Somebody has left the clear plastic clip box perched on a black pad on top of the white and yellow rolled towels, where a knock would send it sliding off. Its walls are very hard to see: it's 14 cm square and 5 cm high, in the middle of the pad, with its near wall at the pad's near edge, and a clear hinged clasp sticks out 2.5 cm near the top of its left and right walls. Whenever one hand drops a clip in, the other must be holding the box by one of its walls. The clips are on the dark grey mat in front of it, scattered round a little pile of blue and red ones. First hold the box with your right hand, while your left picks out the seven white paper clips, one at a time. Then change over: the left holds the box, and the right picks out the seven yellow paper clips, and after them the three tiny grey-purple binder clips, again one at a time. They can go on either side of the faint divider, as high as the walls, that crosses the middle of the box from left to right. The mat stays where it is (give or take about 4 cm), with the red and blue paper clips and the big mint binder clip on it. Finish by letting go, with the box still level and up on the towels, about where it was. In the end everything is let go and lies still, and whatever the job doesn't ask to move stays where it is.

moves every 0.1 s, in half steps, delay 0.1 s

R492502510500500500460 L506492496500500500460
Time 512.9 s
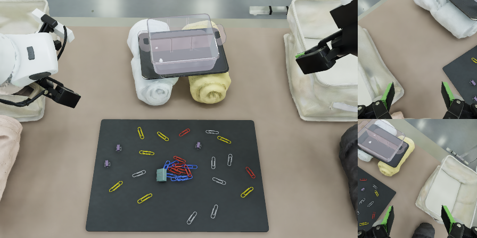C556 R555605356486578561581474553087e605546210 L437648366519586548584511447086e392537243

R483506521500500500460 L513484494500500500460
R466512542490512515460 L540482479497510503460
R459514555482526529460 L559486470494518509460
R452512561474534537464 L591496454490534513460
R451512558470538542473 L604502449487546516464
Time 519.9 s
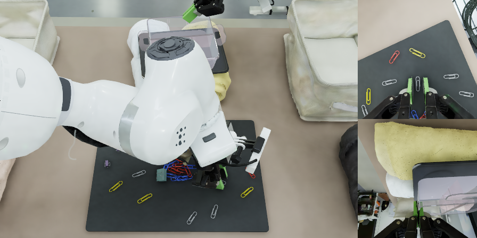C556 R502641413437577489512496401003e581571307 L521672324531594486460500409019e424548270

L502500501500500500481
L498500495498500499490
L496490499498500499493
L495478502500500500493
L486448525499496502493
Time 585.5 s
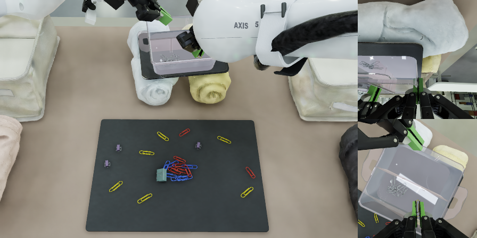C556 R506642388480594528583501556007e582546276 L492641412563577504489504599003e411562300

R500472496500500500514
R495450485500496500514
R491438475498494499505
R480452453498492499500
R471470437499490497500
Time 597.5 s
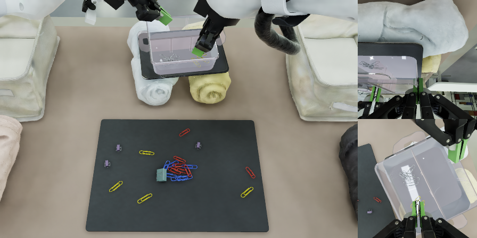C556 R507642388467594510530501595007e583548280 L492641412563577504489504599003e411562300

R503496497
R503496497
R503496497
R501496496
R501496496
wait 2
R500486500500500500514
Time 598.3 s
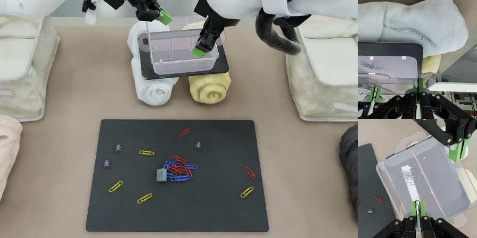C556 R507641387467594510530500595007e583548279 L492641412563577504489504599003e411562300

R502474501500500500514
R495444491498498499514
R489426485498496499505
R476436473501496498500
R472462467501496498500
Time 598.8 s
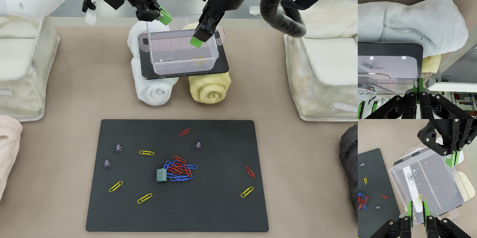C556 R506629385467594509528501596021e584546276 L492641412563577504489504599003e411562300

R456506448501494498500
R449522433500494500500
R449548413500492500500
R451562407502492501500
R458576410502492501500
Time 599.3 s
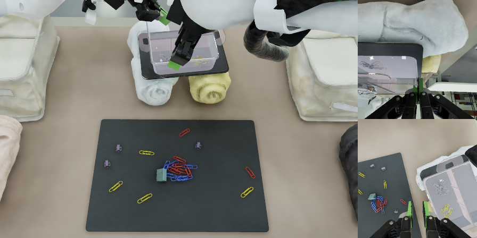C556 R493633367467594506522501598021e583544270 L492641412563577504489504599003e411562300

R460578411502492501500
R464580417500492500500
R466582422502492501500
R475576445502494501500
R479570460
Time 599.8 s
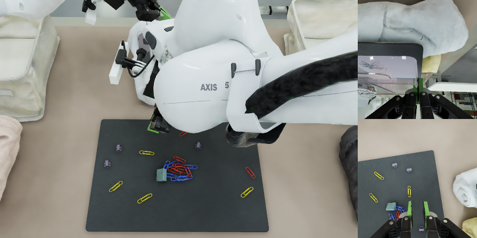C556 R484654345467594504514501599021e580543266 L492641412563577504489504599003e411562300

R489546485
R494530493
R497510501
hold
hold
